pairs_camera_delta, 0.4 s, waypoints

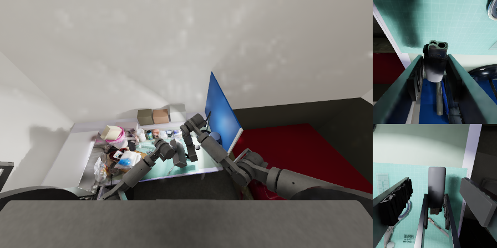R 48 209 860, 19 60 78, 21 75 -63, 59. L 16 237 881, 53 45 72, -21 -75 63, 26. Base. Camera 898, 0 -64 -77

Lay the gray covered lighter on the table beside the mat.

R: position x=-3 y=+16 z=+18 rotation rx=+0.7 ry=+0.2 rz=-0.3 grip=-7 | L: position x=+0 y=+0 z=+0 rotation rx=+0.0 ry=+0.0 rz=+0.1 grip=-26 | base forward=+0 left=+0 turn_left=+0.0
